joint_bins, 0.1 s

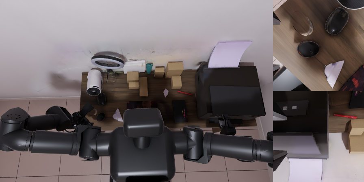R joints 156 -56 -70 -127 7 4 -62, 147 -520 218, 90 -6 -42, 42 -3 91, 55. L joints 2 121 -51 -144 71 17 8, 179 343 130, 18 -19 -97, -71 -70 0, 72. Camera -40 22 1332, 33 -1 -95, -3 -100 0

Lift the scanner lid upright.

127 126 125 128 126 130 131 76 128 128 128 128 128 128 128 173
